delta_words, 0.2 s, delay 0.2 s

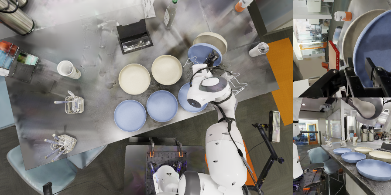R 410 753 317, 46 32 82, -16 95 -28, 28. Camera 988, 6 99 9, 100 -6 0

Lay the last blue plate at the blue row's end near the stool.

R right 13 down 15 away 40 tipnear 1 ccw 1 tipleft 1 close 1
